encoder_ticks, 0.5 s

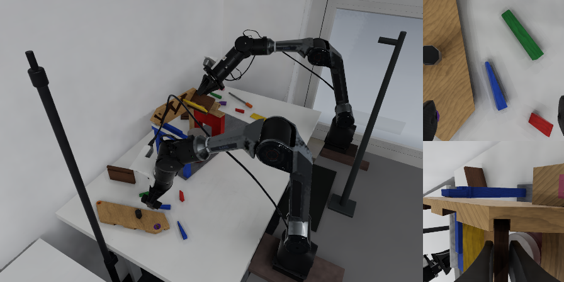R joints 17 114 -103 48 50 12, 470 -23 231, 39 70 -60, -10 -62 -78, 10. L joints 14 102 -69 -21 45 15, 401 346 98, 36 -13 -92, 14 -97 19, 88. Camera -27 787 775, 38 -68 -63, -87 -49 0
2239,3350,879,2589,2615,2187,10,2202,3205,1259,1807,2555,2217,88

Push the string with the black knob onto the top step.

2239,3350,879,2589,2615,2187,0,2195,3205,1238,1875,2518,2175,88
